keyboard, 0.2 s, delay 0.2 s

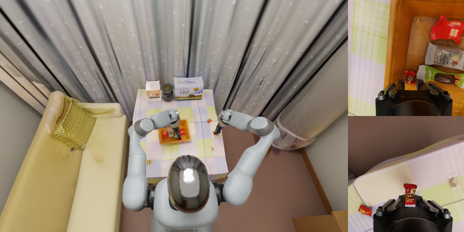R 328 1354 675, -14 99 5, -36 -1 -93, 21. L 30 1394 648, 21 96 -16, -28 22 94, 25. Camera 1415, -1 85 53, 100 1 0

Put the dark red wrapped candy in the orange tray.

R> a50 r18 w15 i2 q4 l1 x19 L> d3 r51 s21 i1 e1 z21
